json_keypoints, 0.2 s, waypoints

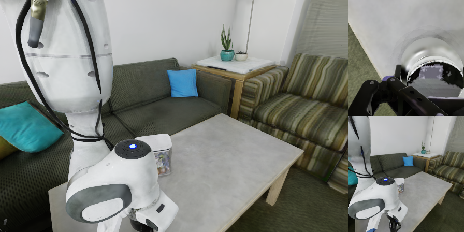R 442 -80 55, -2 -1 -100, 59 81 -2, 81. Camera 308 -325 616, 63 61 -48, 68 -73 -2
{"arm": {"points": [444.3, -79.3, 174.7, 412.1, -121.1, 55.7, 471.7, -39.8, 53.8]}}

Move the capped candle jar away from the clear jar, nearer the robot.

{"arm": {"points": [454.3, -82.4, 155.3, 427.6, -119.2, 35.4, 483.3, -48.0, 35.2]}}
